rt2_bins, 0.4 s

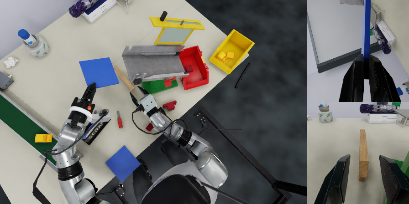R 377 -123 85, 100 3 -2, 3 -100 0, 37. L 419 -4 248, 60 -76 -23, 13 38 -92, 6. Camera 136 -33 823, 21 -16 -96, -60 -80 0

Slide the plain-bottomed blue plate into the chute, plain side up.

0 128 128 128 128 128 128 137 131 114 133 139 132 121 255
